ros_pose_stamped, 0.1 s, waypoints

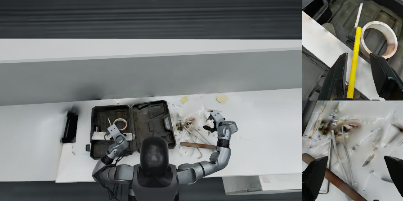R 311 -334 167, 46 30 -84, 50 -87 -4, 82. L 265 242 97, 63 39 -67, 60 -80 10, 31. Camera -117 32 1144, 51 0 -86, 2 -100 2
right_pose: {position: {x: 0.3107, y: -0.3341, z: 0.1666}, orientation: {x: -0.927, y: -0.240, z: -0.271, w: 0.094}}
right_gripper: {position: 0.0818}
left_pose: {position: {x: 0.2649, y: 0.2424, z: 0.0971}, orientation: {x: -0.862, y: -0.307, z: -0.395, w: 0.083}}
left_gripper: {position: 0.0309}

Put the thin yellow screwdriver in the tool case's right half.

left_pose: {position: {x: 0.2640, y: 0.2430, z: 0.0865}, orientation: {x: -0.884, y: -0.258, z: -0.377, w: 0.097}}
left_gripper: {position: 0.0303}
